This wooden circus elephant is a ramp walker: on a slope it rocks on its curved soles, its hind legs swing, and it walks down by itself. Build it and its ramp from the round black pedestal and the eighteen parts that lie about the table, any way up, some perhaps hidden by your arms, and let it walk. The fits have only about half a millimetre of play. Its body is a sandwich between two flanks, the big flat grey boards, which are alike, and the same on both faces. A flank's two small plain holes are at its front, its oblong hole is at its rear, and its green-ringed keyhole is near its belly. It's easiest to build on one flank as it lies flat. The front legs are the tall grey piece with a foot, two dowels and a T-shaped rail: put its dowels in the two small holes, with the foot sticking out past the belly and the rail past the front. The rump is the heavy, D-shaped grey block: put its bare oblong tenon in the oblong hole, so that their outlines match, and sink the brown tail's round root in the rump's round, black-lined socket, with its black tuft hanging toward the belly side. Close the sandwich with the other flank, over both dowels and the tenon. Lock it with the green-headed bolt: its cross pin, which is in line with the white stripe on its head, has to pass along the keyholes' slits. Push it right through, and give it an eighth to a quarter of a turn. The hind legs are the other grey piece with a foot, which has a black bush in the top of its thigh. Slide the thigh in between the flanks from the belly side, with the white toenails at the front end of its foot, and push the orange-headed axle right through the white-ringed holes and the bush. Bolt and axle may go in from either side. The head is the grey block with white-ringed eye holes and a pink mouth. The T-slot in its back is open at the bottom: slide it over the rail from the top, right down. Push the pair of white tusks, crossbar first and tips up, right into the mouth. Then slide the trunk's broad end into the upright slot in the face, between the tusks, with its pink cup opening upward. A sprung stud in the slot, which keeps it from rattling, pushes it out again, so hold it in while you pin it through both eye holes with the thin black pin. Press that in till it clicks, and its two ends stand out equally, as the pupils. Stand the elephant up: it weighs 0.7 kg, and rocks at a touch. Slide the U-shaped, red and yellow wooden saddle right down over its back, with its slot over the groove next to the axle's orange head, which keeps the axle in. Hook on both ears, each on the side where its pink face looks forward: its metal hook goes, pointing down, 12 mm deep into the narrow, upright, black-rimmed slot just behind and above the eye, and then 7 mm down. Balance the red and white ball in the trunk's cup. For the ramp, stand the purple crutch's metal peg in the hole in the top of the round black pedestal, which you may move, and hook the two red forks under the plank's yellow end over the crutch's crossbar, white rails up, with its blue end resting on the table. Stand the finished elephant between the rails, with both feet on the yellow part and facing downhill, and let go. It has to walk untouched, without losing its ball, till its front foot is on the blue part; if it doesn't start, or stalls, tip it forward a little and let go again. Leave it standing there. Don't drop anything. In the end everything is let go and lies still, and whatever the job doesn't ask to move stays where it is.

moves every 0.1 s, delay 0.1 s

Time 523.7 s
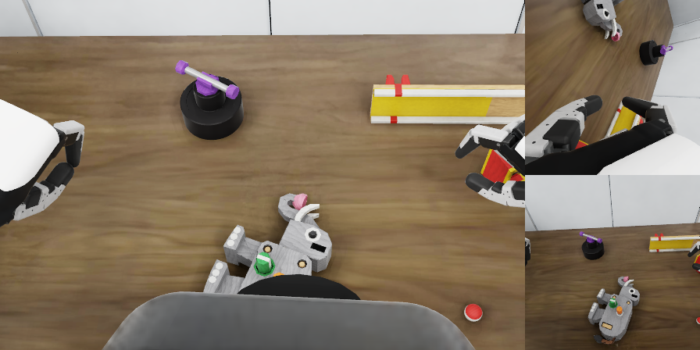C558 R551685367429561534459424551025e613648291 L436653349528586543545449573000e379667271

R511499516506507493500 L490491493500498503500
R514503519507510488500 L497499497e507510503
R515503522506513487500 L500501498e510515505
R515500522505514488500
R515500521502515489500 L500498500
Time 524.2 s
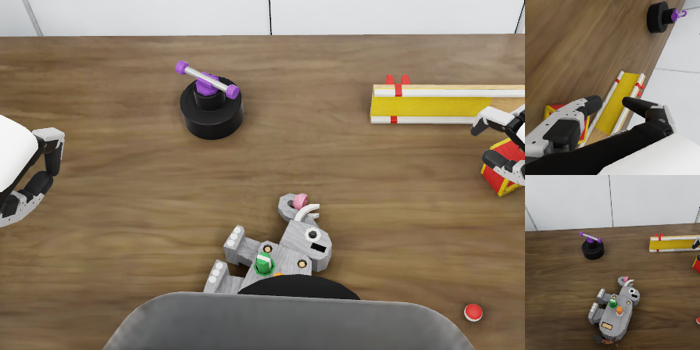C558 R557686375445567550456426551026e614648291 L433652347526587542545451575000e378666270

R514500521500516489500
R513500520497517491500 Le508509504
R511499520495517492500 Le509511505
R510499518493516494500e497502503
R509499519492516495500e495504505
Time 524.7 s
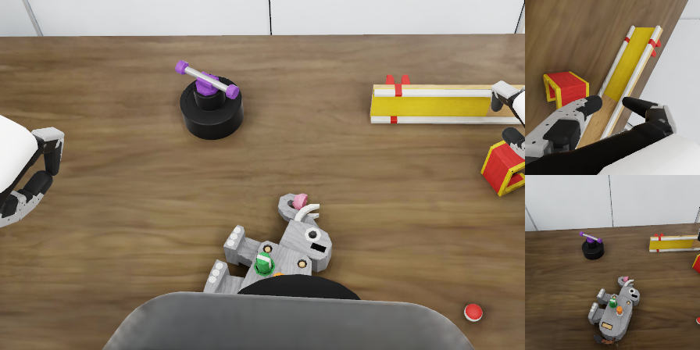C558 R567687386477579557461439569026e613647292 L433652347526587543545450574000e380668271

R509498519491515496500
R508501517489514497500
R508499517488514498500e482540499
R509500517487516501500e477539504 Le505506503
R509506515485515503500 Le505506503
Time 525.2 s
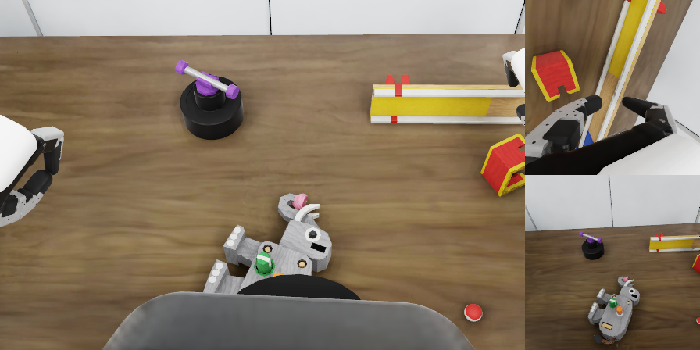C558 R573687394498590544477457587026e608654295 L433652347525587543545450574000e381669271

R508506515485513502500
R509502517485512501500
R509498519485512501500
R509498520484511501500e474492531
R508499519485509501500e473492530
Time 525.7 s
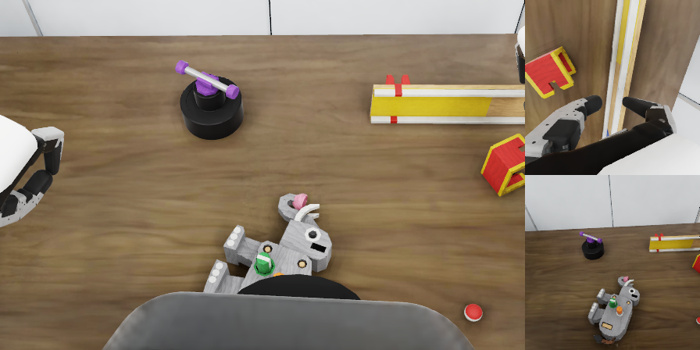C558 R579692399503599516498484599026e599657304 L433651347526587543545450574000e381670272

R502498513491506502500
R501502508495503501500
R501506505496502500500
R501509503496502500500e486508505
R500508503497501500500e486510504
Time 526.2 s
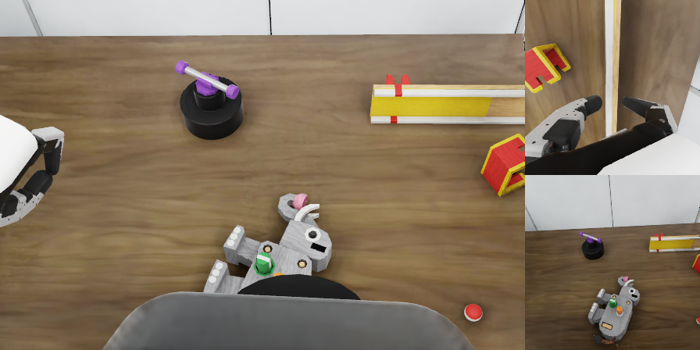C558 R581693403503600505504495600026e592655312 L433652347525587543545450574000e382670272

R497509502497501502500
R500511500496501501500
R502510501496501501500
R501506501e491505503
R499501501e493505502
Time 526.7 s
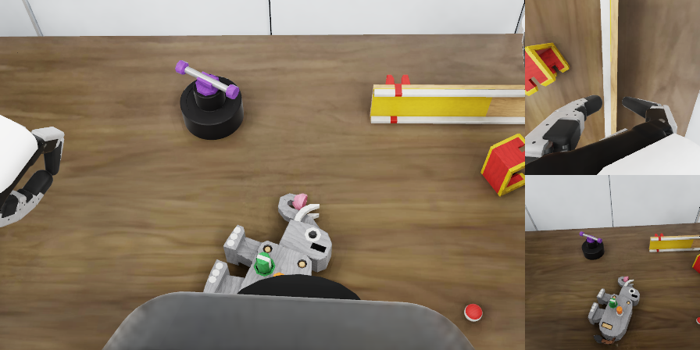C558 R582696404502600500506500600026e588657314 L433652347525587543545450574000e382670272

R497501500
R498503499
R498503499
R498503499
R499502499
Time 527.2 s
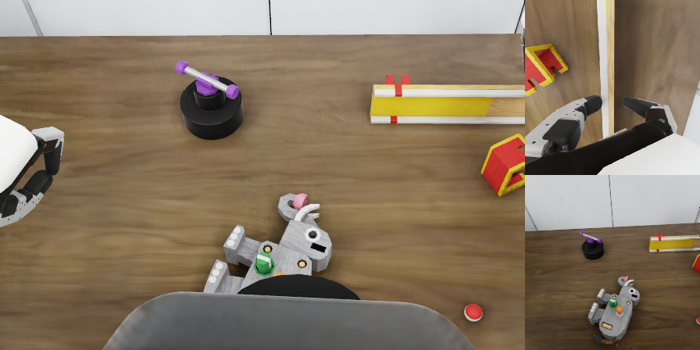C558 R581696405501600501506499600026e587658314 L433652347525587543545450574000e382670272

R500502499
hold
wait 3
R500508499500500500507
R499515499500500499507
R499519498500500499505
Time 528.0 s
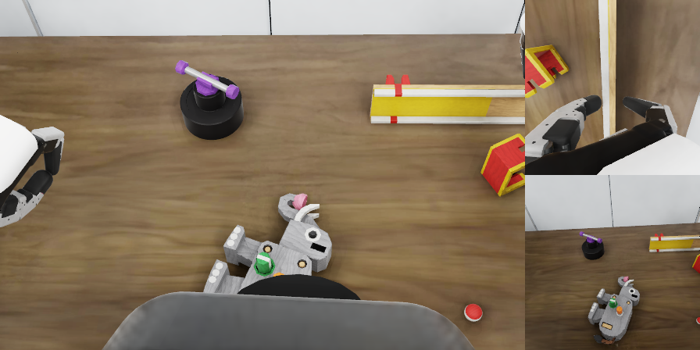C558 R581698404500600500506500600029e586659314 L433652347525587543545450574000e382670272

R499517498
R500511499
R501509500e491510499
R500508501e490510500
R497509501
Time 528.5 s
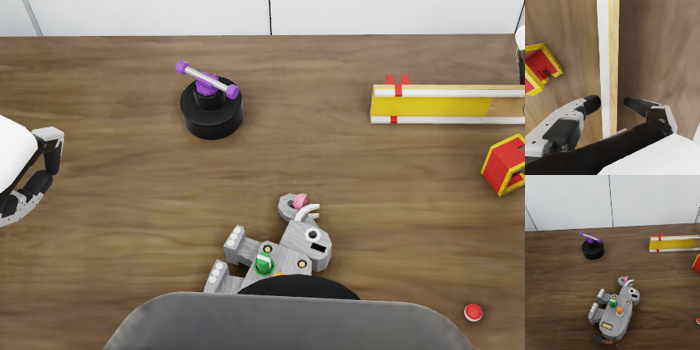C558 R581704404502600501505499600029e584663313 L433652347525587543545450574000e382670272

R499510501
R501508501
R501506501
R500503501500500500483
R500501501500500500483
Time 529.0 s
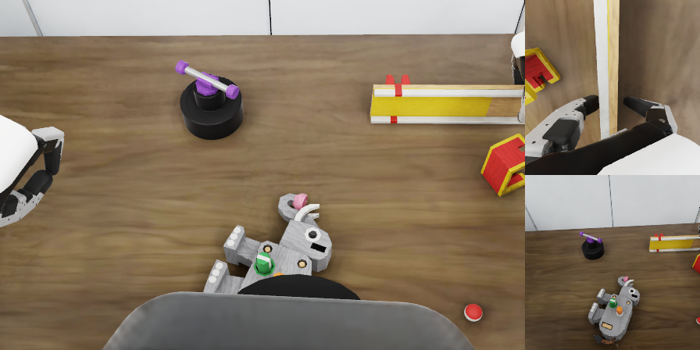C558 R580708404501600499506501600028e582664313 L433652347525587543545450574000e382670272

R500499501500500500493
R500498501
R500498502
R500498502
R500498501e497503500
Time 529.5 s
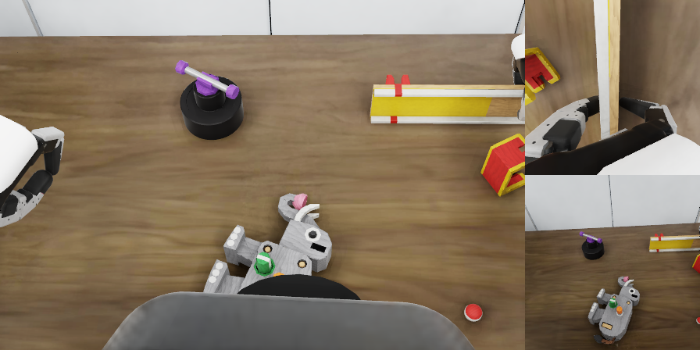C558 R581708404501600499506501600018e582664313 L433652347525587543545450574000e382670272

R499498501501500500491e497503499
R498500500500500501491
R500502499
hold
hold
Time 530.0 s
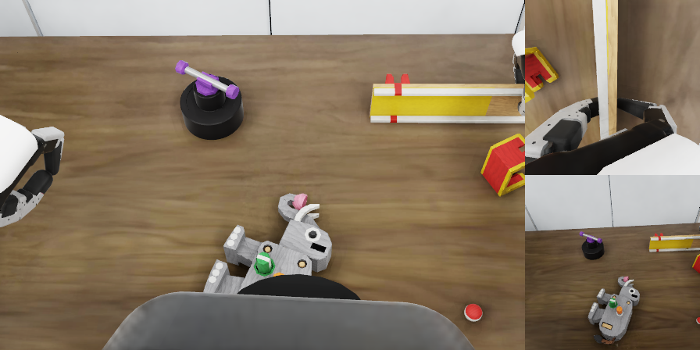C558 R581707405501600500506500600008e582665313 L433652347525587543545450574000e382670272

hold
R500501499500500500496
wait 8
R500492500
R500482500
R501474501
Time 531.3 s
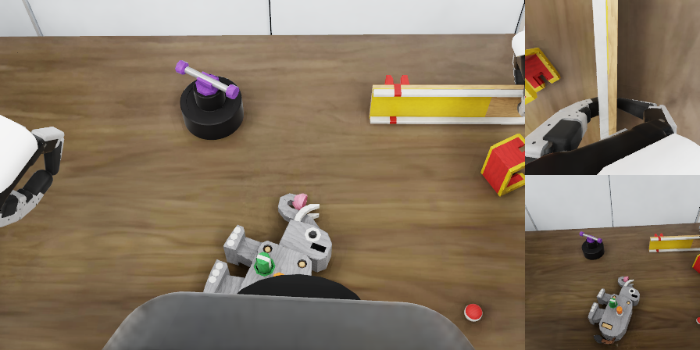C558 R580707403500600497506503600008e582664313 L433652347525587543545450574000e382670272

R501467504
R501471508504500499498
R500478509505500500498
R500486507504500500498
R501490506
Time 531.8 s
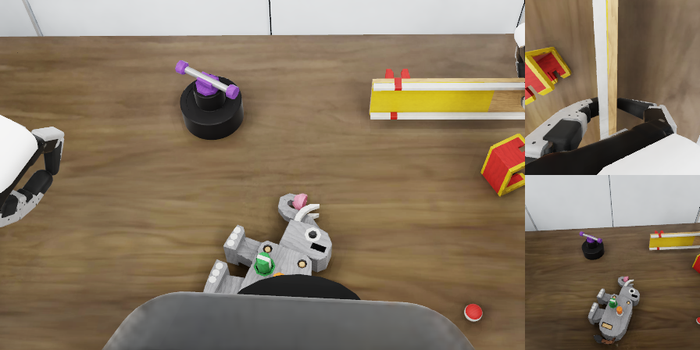C558 R580701403501600497505503600008e583663314 L433652347525587543545450574000e382670272

R501490505
R502490505
R501491505
R500494504
R500496502
hold
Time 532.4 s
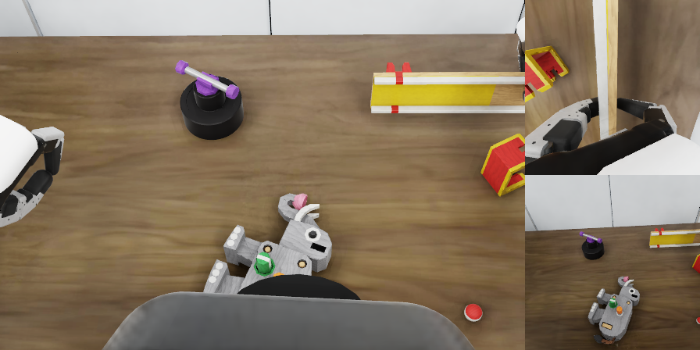C558 R580699404501600499506501600008e584662314 L433652347525587543545450574000e382670272

hold
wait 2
R501495499500499502498
R502490498500499504498
R505478496500497507498
R506469494501496509498
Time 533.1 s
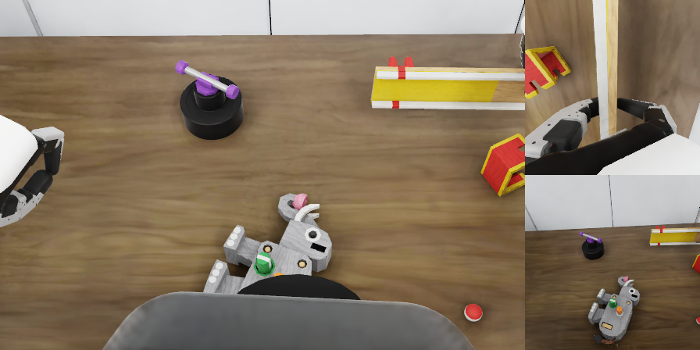C558 R580696403495600499504501600008e587660313 L433652347525587543545450574000e382670272

R506454488502494512498
R506444483503492515498
R502441478503490515498
R500442475502490515498
R494446472501489514498
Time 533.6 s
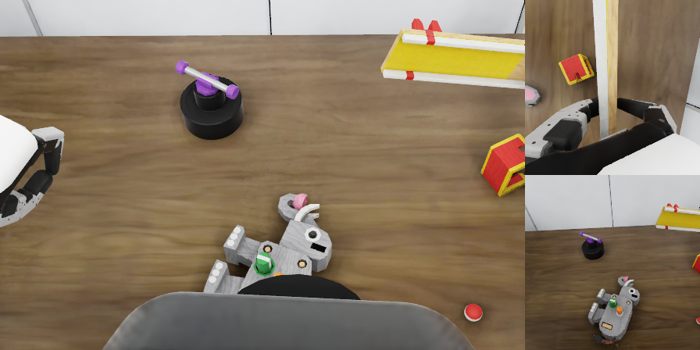C558 R579672394469595499490498599008e597654308 L433652347525587543545450574000e382670272

R490449470501489514498
R485452468501489514498e522483487
R482454467501489514498e522482486
R482460468500490512498
R478463468499490513498
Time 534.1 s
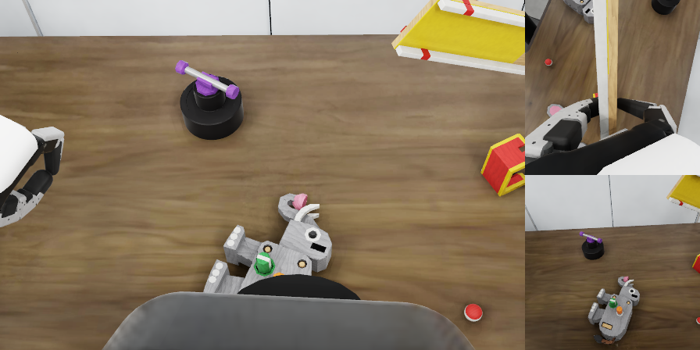C558 R570649379446584492473492596008e605648304 L433652347525587543545450574000e382670272

R473465470498490516498
R471467472498491517498e509493492
R470470476498492517498e509493492
R472477479497493514498
R470479484496493516498
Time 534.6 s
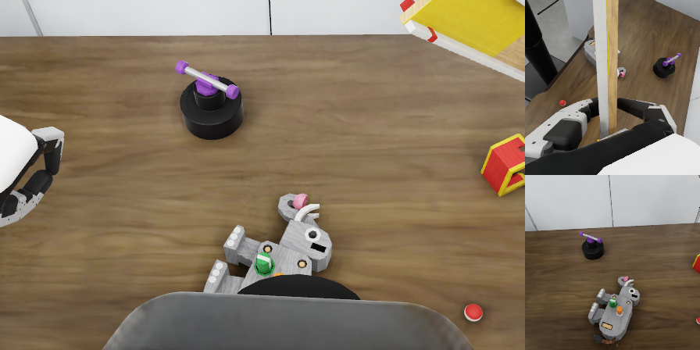C558 R556633367428567481462485591008e607646302 L433652347525587543545450574000e382670272

R467477487496494518498
R465479491495495519498e494504504
R465481494494495519498e495503504
R467488500493497516498
R466489504492498516498
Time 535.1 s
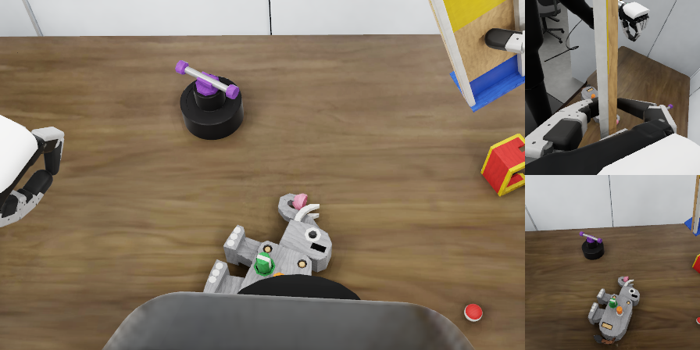C558 R539621363412537470461478590008e604648304 L433652347525587543545450574000e382670272

R462491506491498516498
R462495509490499515498
R476500507494499508498
R475503508493499507498
R469500511491500511498e488501511
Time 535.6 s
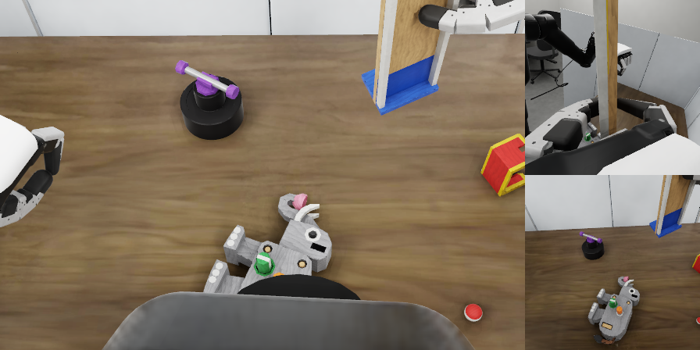C558 R524617367407512466465481592008e600648308 L433652347525587543545450574000e382670272

R473500510493501509498
R471505510492500508498
R468504513490501510498
R469505511491501509498e484502512
R468509510490501507498
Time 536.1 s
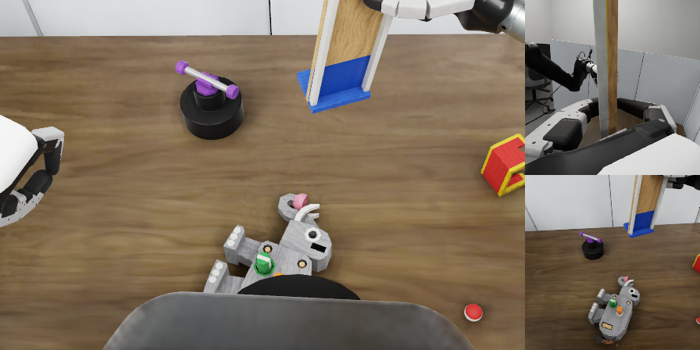C558 R511618373405490470470490595008e594650313 L433652347525587543545450574000e382670272

R466510512490502507498
R467509512490502507498
R465512509489501506498e478503512
R465513510488502505498e478502512
R465513510490503505498
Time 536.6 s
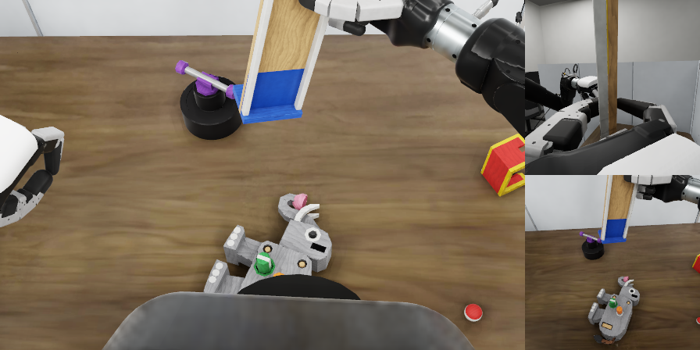C558 R498622379405477477476503597008e585652318 L433652347525587543545450574000e382670272

R464515508489503505498
R464518507487502505498e475504509
R466519506488502504498e477501509
R467520506489503502498
R467519506488504503498
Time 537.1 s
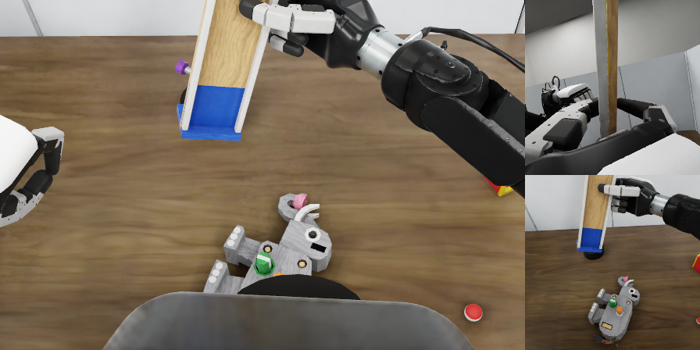C558 R482631385406467491483522596008e573655323 L433652347525587543545450574000e382670272

R468518503488503503498
R468520501487503502498e477499507
R469524501486504502498e479496507
R473520502490504500498
R473519500489504501498
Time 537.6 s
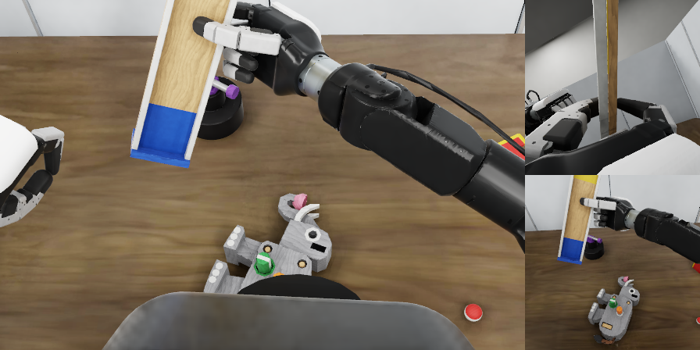C558 R468642388407465506490542590008e562656326 L433652347525587543545450574000e382670272

R472521499486505501498
R477517498489503501498e482495505
R478520497488503502498e484493505
R478523499486506500498
R484517499490505499498
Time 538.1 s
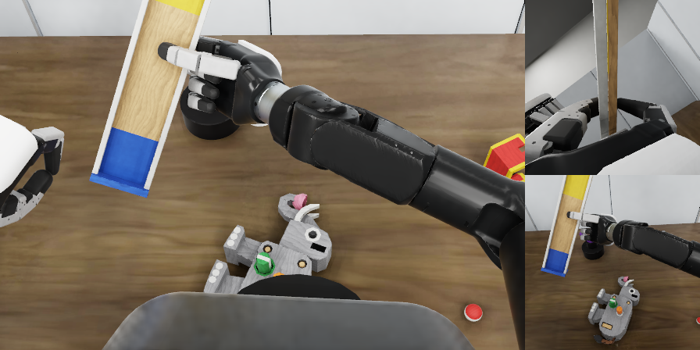C558 R459650388408466520495560580008e553656327 L433652347525587543545450574000e382670272

R481518494489503500498
R480521494485505501498e480497501
R480527492482506500498e478497501
R480527491484506499498
R481525489483506499498
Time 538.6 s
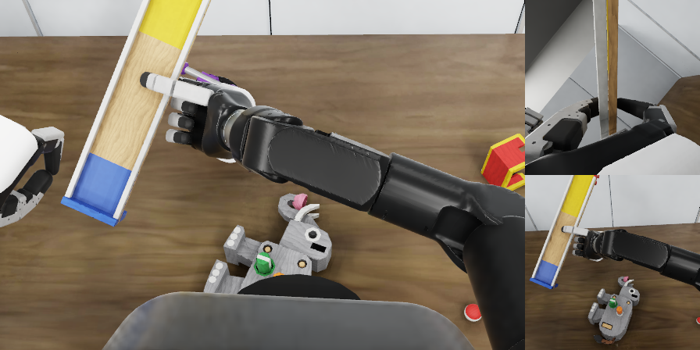C558 R451663386411476538504580560008e543656328 L433652347525587543545450574000e382670272

R482525487482506500498
R484524485482505500498e481496499
R486525484481505500498e483493501
R488523484484505498498
R488518485486504498498
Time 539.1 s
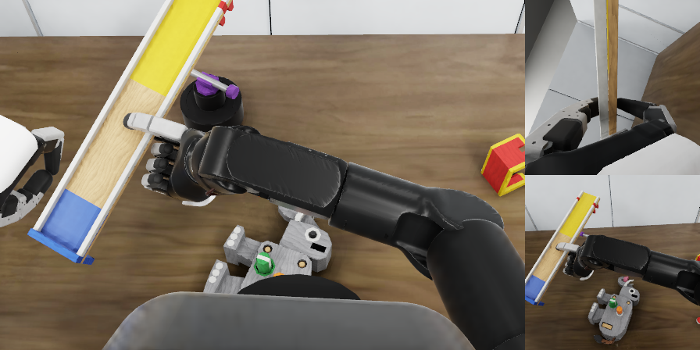C558 R445675379414490550508594534008e535655327 L433652347525587543545450574000e382670272

R489513487489503499498e488492501
R492510491492502500498e493490503
R495509495496502499498
R496509496497502500498
R496510495496501500498
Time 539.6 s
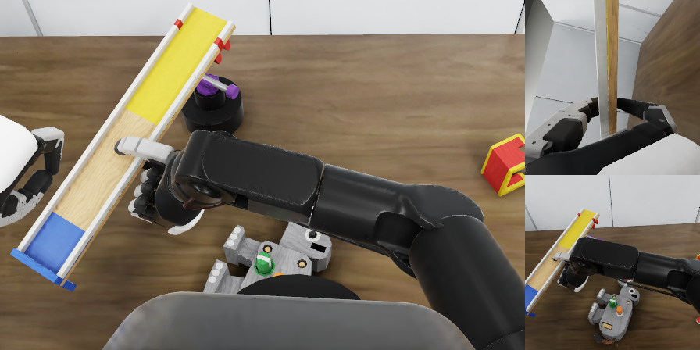C558 R442682374416500555512598518008e530653327 L433652347525587543545450574000e382670272

R496508495496501500498e499488504
R498508498e500486506
R499505503
R500506504
R500508502
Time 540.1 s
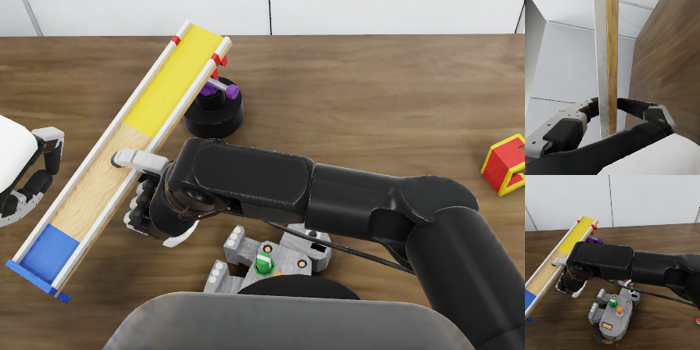C558 R440685372416503554512598514008e529650328 L433652347525587543545450574000e382670272

R500506501e501491504
R500504501e501490504
R500500503
R500497504
R499498503
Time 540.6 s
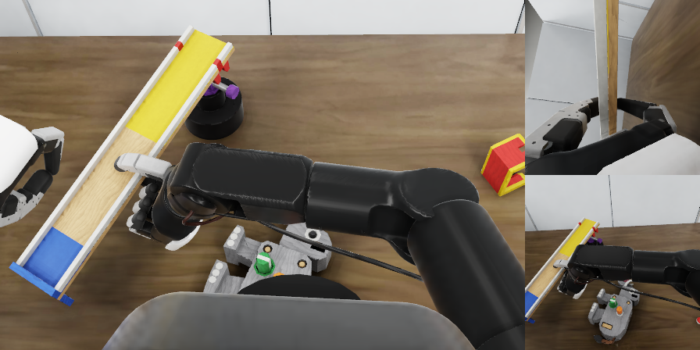C558 R440687372416503555512598513008e529648329 L433652347525587543545450574000e382670272

R499499503
hold
hold
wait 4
R501505501
R501509502
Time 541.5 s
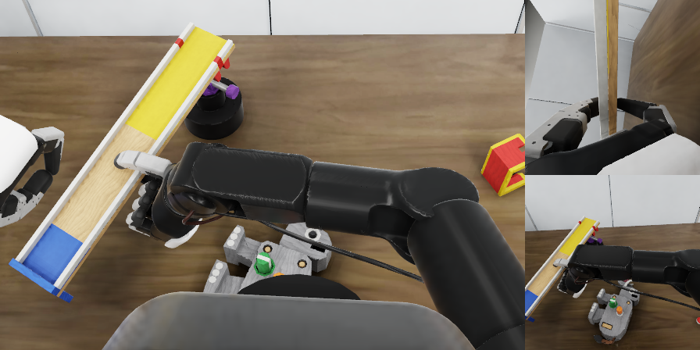C558 R440687373417501555511598514008e529649329 L433652347525587543545450574000e382670272

R501512502
R500511500
R499509498
R499509497
R499510497
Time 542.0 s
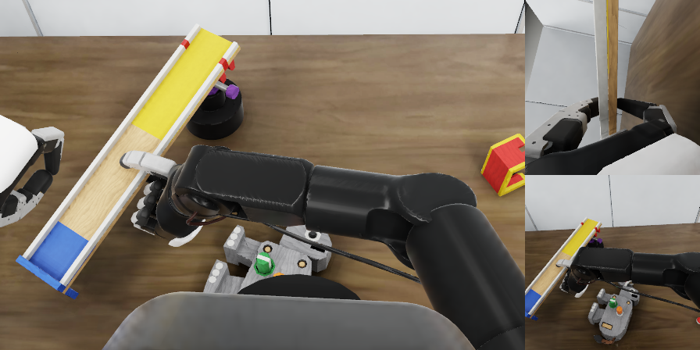C558 R441690375417501556511598515008e529650328 L433652347525587543545450574000e382670272

R499511498e499501500
R499508498e499499500
R500504498
hold
hold
